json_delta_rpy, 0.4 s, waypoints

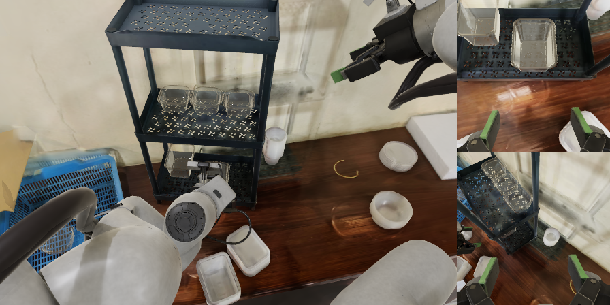R 421 -348 521, 52 48 -71, 67 -74 0, 90. L 362 -33 155, 58 -16 -80, -23 -97 2, 91. Camera -117 -2 925, 64 -12 -76, -18 -98 0

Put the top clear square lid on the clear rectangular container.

{"right": {"position": {"x": 0.0, "y": 0.1, "z": 0.1}, "rotation": {"roll": -0.1, "pitch": 0.1, "yaw": 0.1}, "grip": 1.00}, "left": {"position": {"x": -5.5, "y": 1.7, "z": -6.7}, "rotation": {"roll": 1.0, "pitch": 2.3, "yaw": -0.2}}}
